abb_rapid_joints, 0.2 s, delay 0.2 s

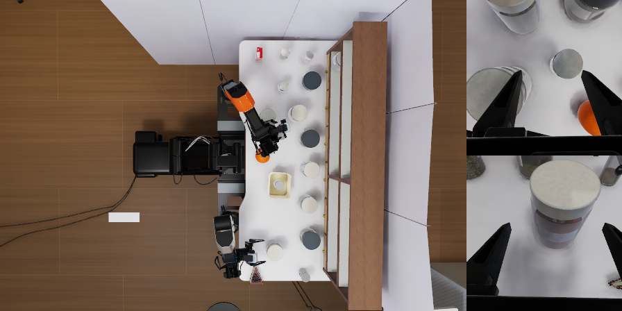R joints -81 80 -26 22 66 -76, 175 -446 100, 92 6 -38, 7 -100 2, 94. L joints -60 103 -93 70 34 -73, 227 129 146, 53 15 -83, 28 -96 0, 66. Camera 10 55 2001, 1 -3 -100, 100 2 1
T_ROB_R: MoveAbsJ [-80.8,79.7,-25.5,22.5,66.0,-76.1], vmax, fine, tool0;
T_ROB_R: g_MoveTo 93.6;
T_ROB_L: MoveAbsJ [-59.6,103.5,-93.2,70.4,33.5,-73.3], vmax, fine, tool0;
T_ROB_L: g_MoveTo 65.8;

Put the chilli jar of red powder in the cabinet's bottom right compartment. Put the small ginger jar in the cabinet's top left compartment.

T_ROB_R: MoveAbsJ [-82.0,87.5,-29.1,29.5,66.7,-87.6], vmax, fine, tool0;
T_ROB_L: MoveAbsJ [-60.2,107.9,-99.7,74.6,31.8,-76.6], vmax, fine, tool0;
T_ROB_L: g_MoveTo 65.7;
